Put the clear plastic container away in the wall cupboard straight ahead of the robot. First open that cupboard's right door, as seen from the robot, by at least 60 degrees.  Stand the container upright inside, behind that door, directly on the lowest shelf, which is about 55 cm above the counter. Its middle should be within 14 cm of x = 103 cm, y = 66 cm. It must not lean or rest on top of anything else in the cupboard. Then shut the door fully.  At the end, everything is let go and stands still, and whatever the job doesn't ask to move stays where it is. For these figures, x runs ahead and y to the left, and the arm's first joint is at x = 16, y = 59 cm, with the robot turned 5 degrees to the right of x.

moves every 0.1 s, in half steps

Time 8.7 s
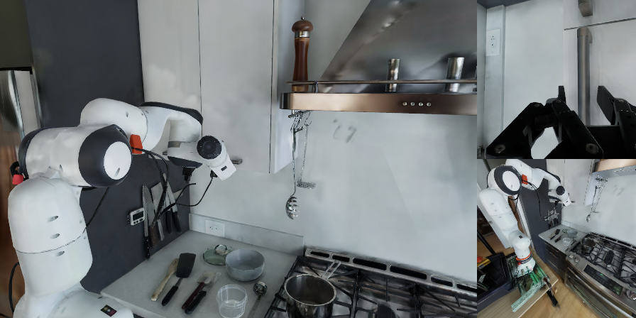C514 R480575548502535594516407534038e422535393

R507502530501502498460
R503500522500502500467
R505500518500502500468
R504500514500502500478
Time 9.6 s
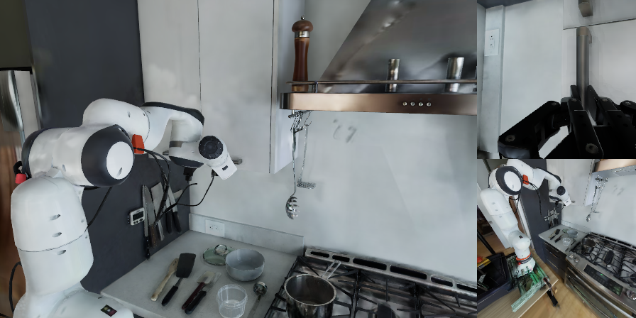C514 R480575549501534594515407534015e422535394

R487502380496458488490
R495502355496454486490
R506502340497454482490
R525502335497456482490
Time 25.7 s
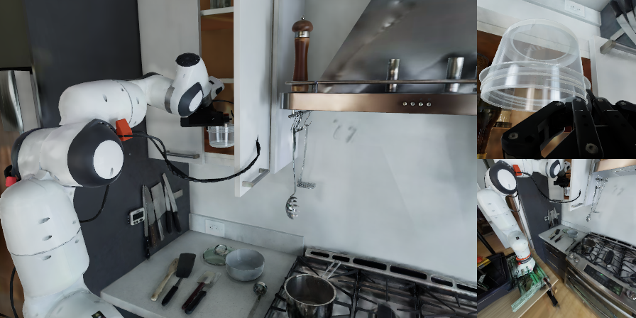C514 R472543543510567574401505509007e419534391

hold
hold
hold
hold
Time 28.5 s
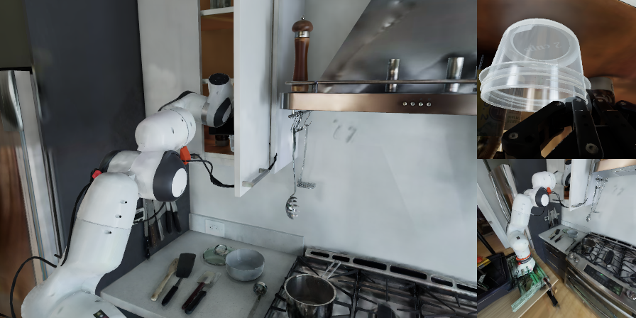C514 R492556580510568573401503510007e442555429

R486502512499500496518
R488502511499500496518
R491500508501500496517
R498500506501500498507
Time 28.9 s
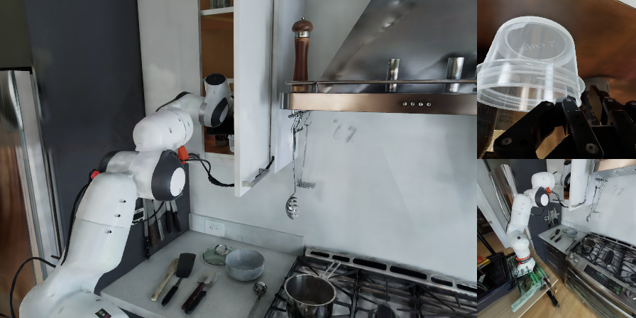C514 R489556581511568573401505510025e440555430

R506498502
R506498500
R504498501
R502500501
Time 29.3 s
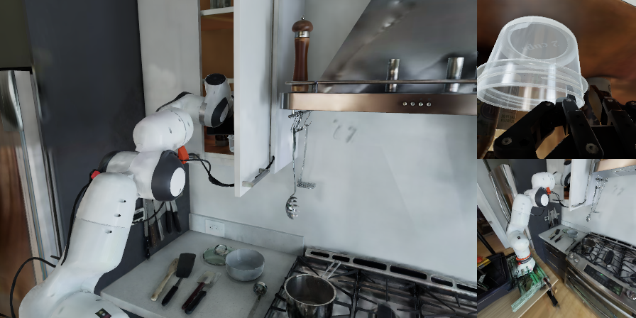C514 R490556581511568573401505510025e440555430

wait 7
R498488493
R497474484
R485456455
R474442426499498504500
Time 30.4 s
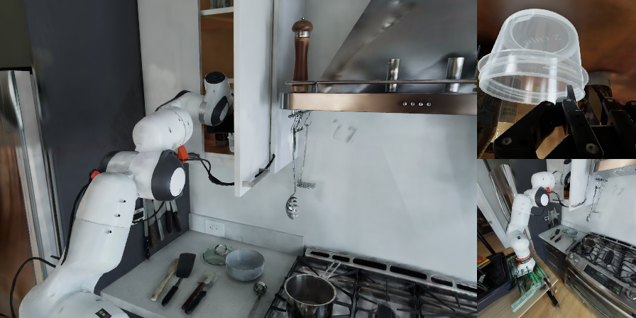C514 R490552581512566574401506510025e440554428

R453450381498496508500
R432468341496494511500
R417494302496490511500
R411514277498486508500
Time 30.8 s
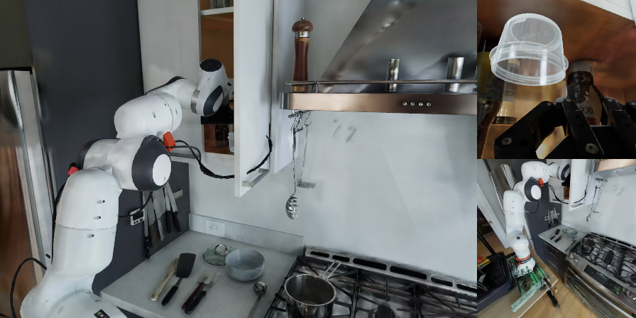C514 R484540566507564577400502508025e433544414

R410540256496482505493
R411580244492478506493
R417612239489476507489
R421624240491474508495
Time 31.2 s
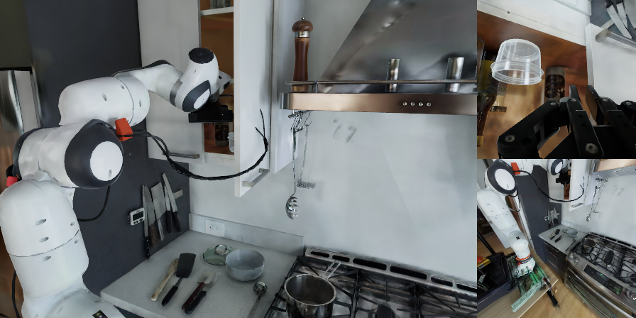C514 R473538536499562578400502497014e418534386

R423602241496472507491
R422566243503468505500
R437548244507466504492
R452540249509464505500
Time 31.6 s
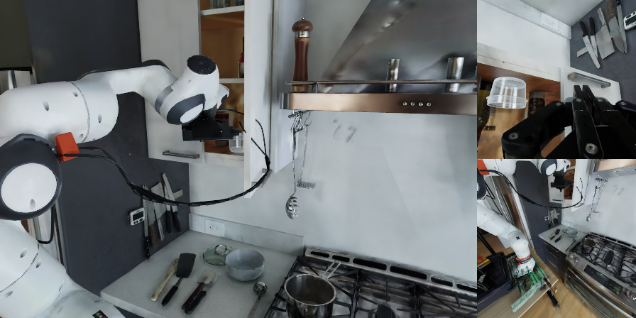C514 R469546503490564576401502485005e407537361

R486542266510464508494
R515544288512466508500
R558546323512468508500
R590548355513472506500
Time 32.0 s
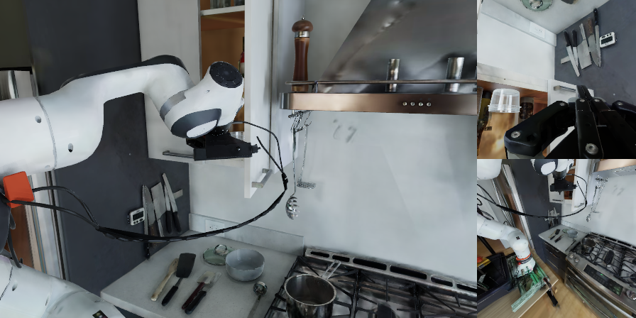C514 R477551471479560577404501473001e403543346

R616546389509474505500e568490497
R633542415507476504500e592476526
R636532456503476503500
R639522487501478503500
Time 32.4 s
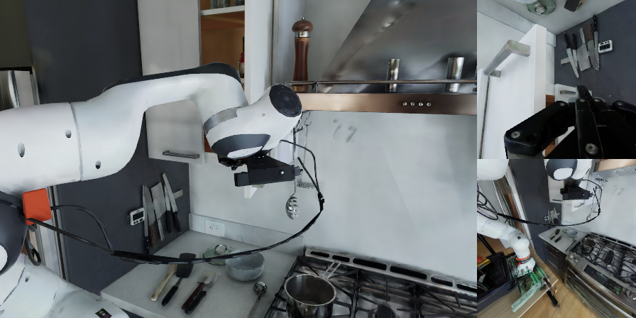C514 R496557457473555579405500467001e411542346

R621512535500482500500
R604500574500484500500
R559492602500486500500
R525490611500488500500
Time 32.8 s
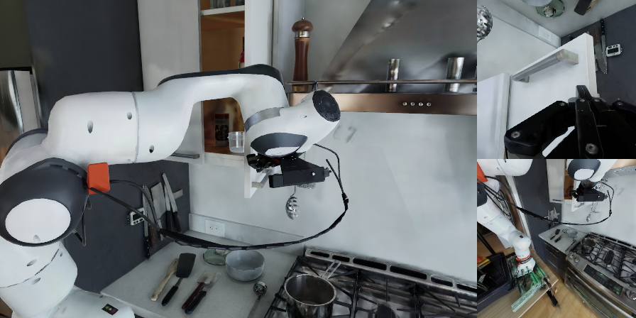C514 R514560463470556577407500464001e426537360

R479488596500490500500
R448486574504494501500
R424480551508502502500
R405478538509510505500
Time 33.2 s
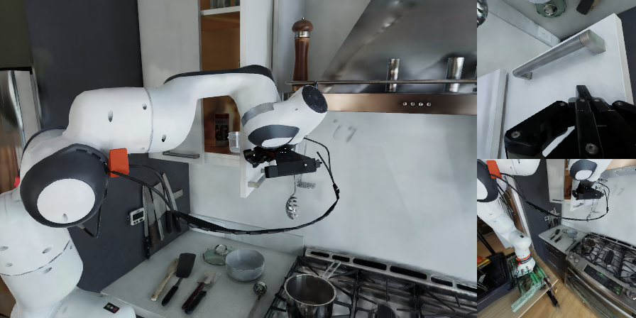C514 R510560479470559575407501462001e428535367

R386484534509514505500
R370492531507516504500
R364496535507518504500
R362502541505520504500
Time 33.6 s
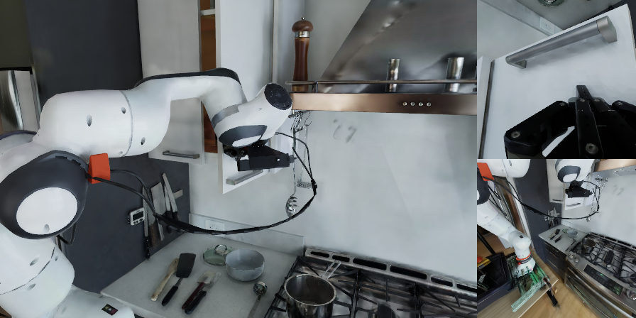C514 R496558488476557579404501470001e421536360

R372508551503520503500
R380512557501522503500
R395514564501522503500
R407516573501522503500
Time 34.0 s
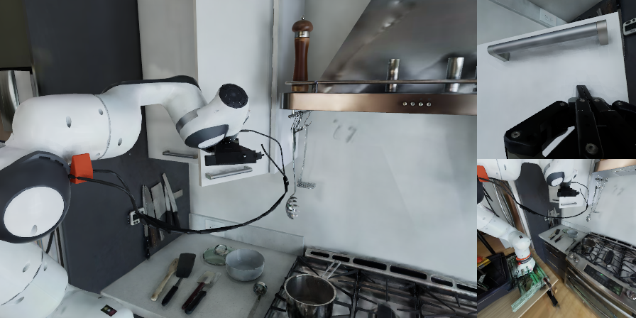C514 R479557500484556581402501480001e414537356

R422516578501522503500
R431514581501522503500
R447514586501522504500
R457514591501522504500
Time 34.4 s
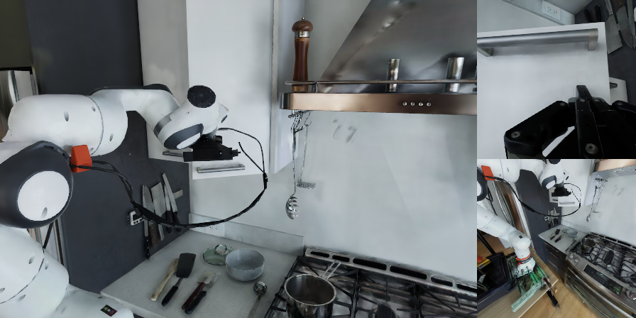C514 R468557514493555583401502490001e412536360

R473514594499522504500
R483512597499522504500
R493506599497520501500
R501504599497520501500
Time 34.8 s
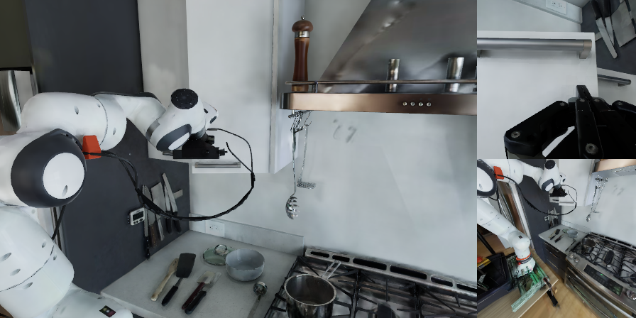C514 R463559528500555583400501500001e412535370

R508502597499518502500
R513502595499518502500
R517502590499518502500
R520500587499516502500
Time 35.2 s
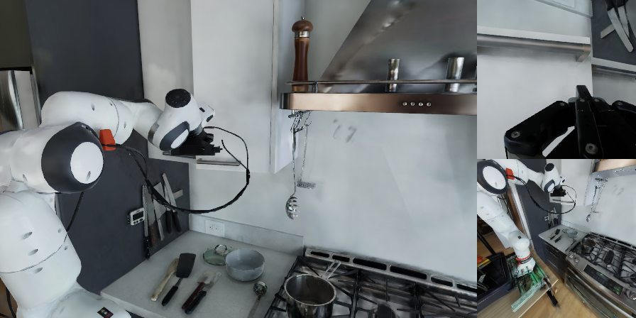C514 R463559540507556583400502507001e414534380

R521500583499516504500
R524498580499514504500
R526498574501514503500
R528498570501514503500
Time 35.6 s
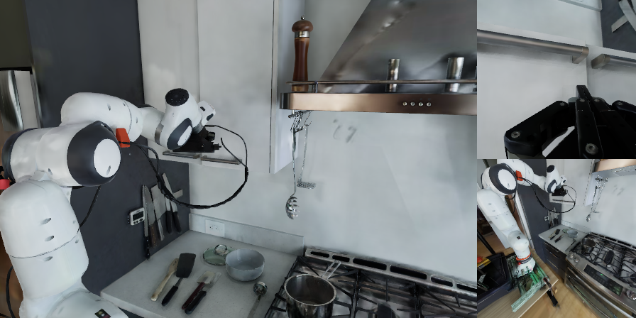C514 R465559552513556582401501515001e418534391

R526500561501512503500
R524500554499510502500
R522498543499508502500
R520496534501506503500
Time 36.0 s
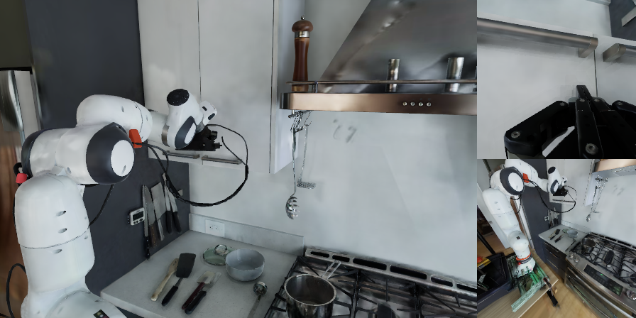C514 R468559559516556581402501519001e421536397

R514498521
R511498512
R508498507
R508498507
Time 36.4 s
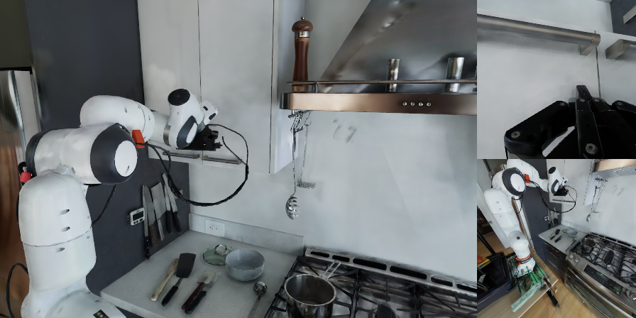C514 R469559561517556581402500520001e422536399

R508498507
R508498507
R508498507
R508498507
R506498496500502500514
R502498486
R500500460500502500514
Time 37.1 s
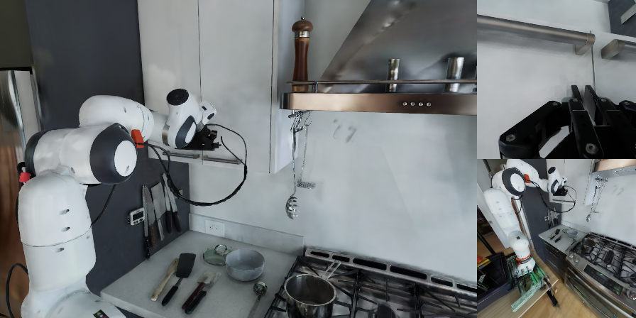C514 R467559561516556582402500519014e421536398

R505500434500504500505
R500502416499504502519
R490506402497502501517
R485508405498500499527
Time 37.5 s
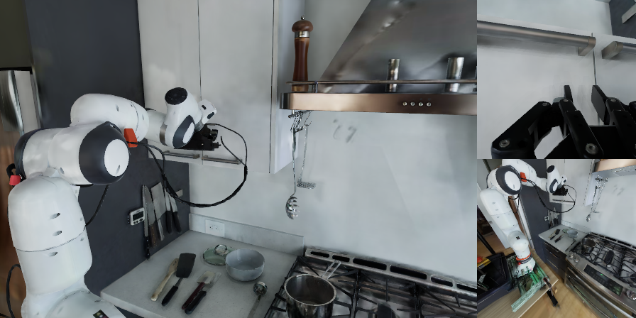C514 R468557555517555582402500521032e419535393

R483512410498500499517
R486516422498500499522
R487516430497500501516
R490516442497498501513
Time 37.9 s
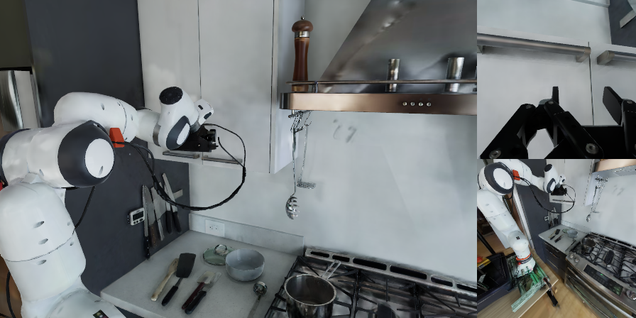C514 R466557547518555582402500521057e415534387

R490516448497498501506
R490516455497498501509
R490514459
R489514463497498501507
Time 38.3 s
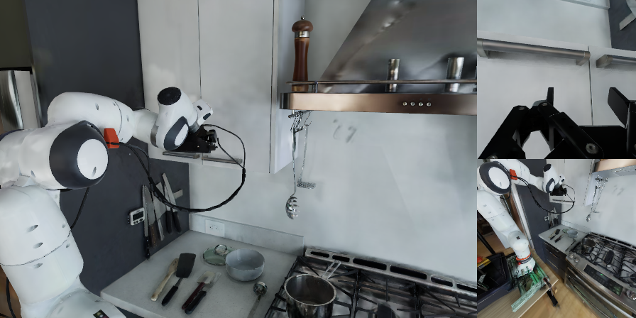C514 R466557544518555581402501522068e414534384

R488512465
R490514467
R491514470
R492514472
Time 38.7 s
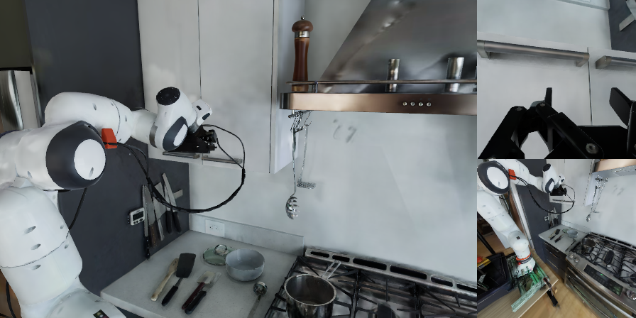C514 R466557543519555581402501522071e413534383

R492512474
R492512474
R493510477
R494506481
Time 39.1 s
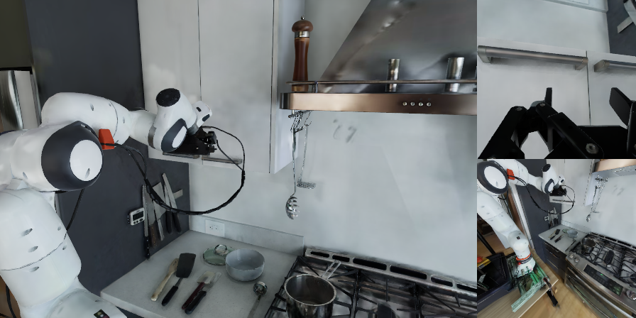C514 R465559541518555581402501521071e412534381

R496504488
R497502497
hold
R501502504
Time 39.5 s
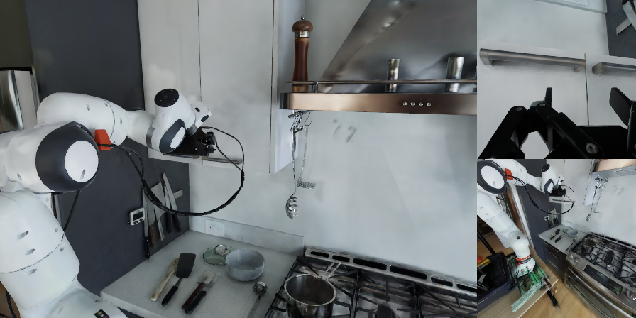C514 R465559539518556581402501521071e412534380

R501502504
R501500504
R503498505
R503498505
R503498505
R503498505
R503498505
R503498505
R503498505
R503498505
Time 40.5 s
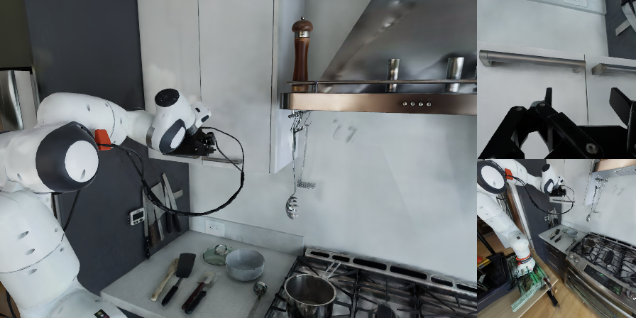C514 R465559539517556581402500521071e412534380

R503498505
R501498504
hold
hold
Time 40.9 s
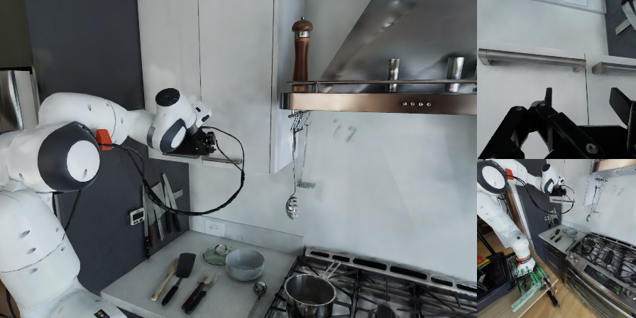C514 R465559540517556581402500520071e412534380

hold
hold
hold
hold
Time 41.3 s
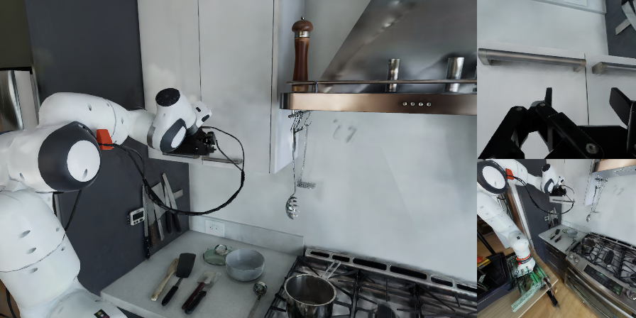C514 R465559540517556581402500520071e412534381

hold
hold
hold
hold
